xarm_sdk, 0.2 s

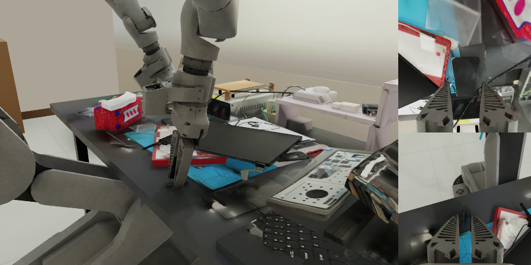R 348 -220 22, -14 11 -98, 27 96 7, 34. L 606 164 38, 43 -6 -90, 14 99 0, 94. Camera 36 -763 356, 53 77 -34, 82 -57 0
right.set_servo_cartesian([347.6, -220.1, 21.8, 175.8, -9.5, 165.3])
right.set_gripper_position(242)
left.set_servo_cartesian([606.0, 164.2, 38.0, -180.0, 25.7, 171.9])
left.set_gripper_position(665)

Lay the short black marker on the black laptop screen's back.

right.set_servo_cartesian([347.4, -221.0, 19.5, 175.8, -9.4, 165.6])
right.set_gripper_position(238)
left.set_servo_cartesian([606.0, 164.1, 38.0, -179.9, 25.7, 171.9])
left.set_gripper_position(674)
